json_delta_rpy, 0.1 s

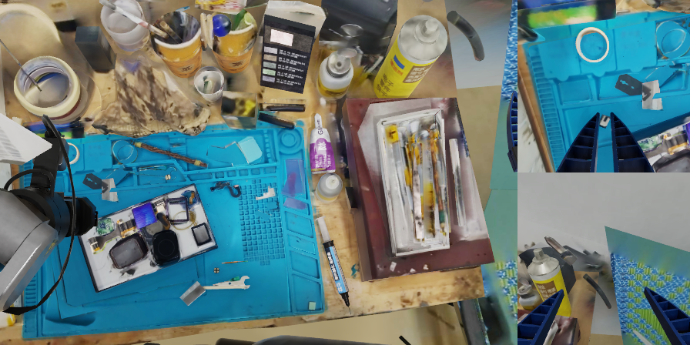R 439 -325 247, 94 25 -24, 26 -97 3, 102. L 265 336 13, 22 2 -97, 9 -100 0, 14. Camera 159 28 1027, 19 2 -98, 9 -100 0

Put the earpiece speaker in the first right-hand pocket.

{"left": {"position": {"x": -0.9, "y": -0.2, "z": 2.5}, "rotation": {"roll": -0.1, "pitch": 0.2, "yaw": 0.1}, "grip": 0.07}}
